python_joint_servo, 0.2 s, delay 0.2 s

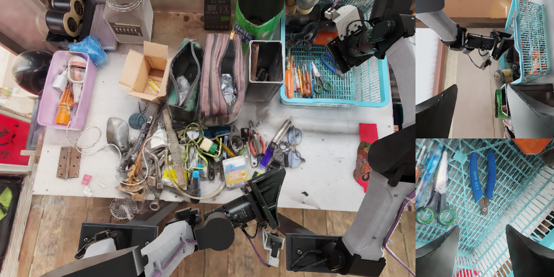R joints -4 149 139 -55 2 -43, 574 -367 103, 42 -6 -90, 56 -77 31, 56. L joints -71 108 33 77 -9 90, 205 -113 215, 46 -89 2, 1 -2 -100, 60. Camera 197 41 706, 18 2 -98, 5 -100 -2
right.servo_j([-0.066, 2.600, 2.423, -0.956, 0.030, -0.755])
right.gripper.move(0.056)
left.servo_j([-1.239, 1.890, 0.568, 1.340, -0.151, 1.577])
left.gripper.move(0.060)

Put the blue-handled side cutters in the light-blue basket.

right.servo_j([-0.065, 2.505, 2.479, -1.027, 0.031, -0.756])
